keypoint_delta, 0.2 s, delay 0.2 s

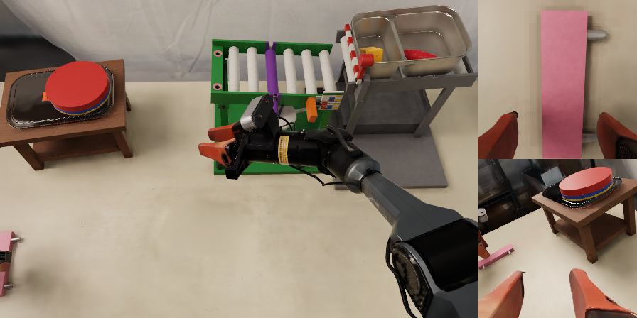R -50 613 401, -94 25 25, 32 31 89, 37. L -508 797 224, -2 99 14, 99 0 13, 60. Camera 849, 0 86 51, 100 0 0

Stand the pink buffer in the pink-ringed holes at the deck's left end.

R500500500499499496501501504 L500522504497499499509500501
